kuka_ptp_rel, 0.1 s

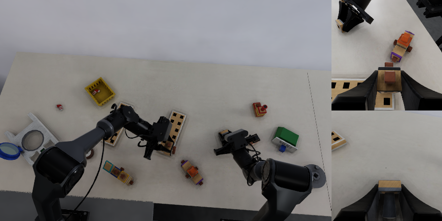R joints -8 118 -27 -37 -53 4, 374 -271 18, 75 35 -56, 42 -91 0, 31. L joints -26 118 -77 -56 58 114, 291 -38 103, -22 -68 -70, -95 30 0, 31. Camera 71 -36 966, 39 2 -92, 6 -100 0

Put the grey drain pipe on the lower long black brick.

R: PTP_REL {A1 0.11, A2 -0.66, A3 0.00, A4 -0.70, A5 0.50, A6 0.69}
R: GRIP(0.0)
L: GRIP(0.0)
